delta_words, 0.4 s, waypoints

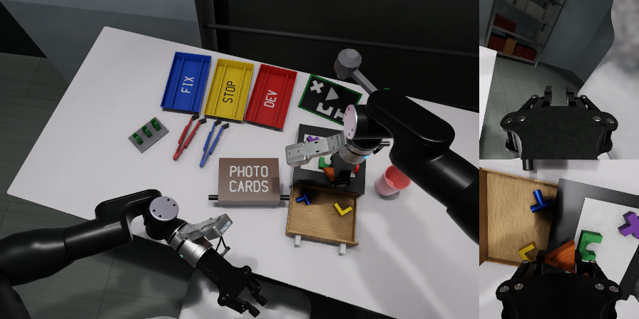R 229 742 256, 0 100 -1, -2 1 100, 36. L 32 687 -29, 76 1 -65, -57 -46 -68, 20. Camera 855, 0 93 37, 100 0 0

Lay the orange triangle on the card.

R right 5 up 5 away 55 cw 28 tipright 1 close 36 L up 1 tipaway 0 open 1
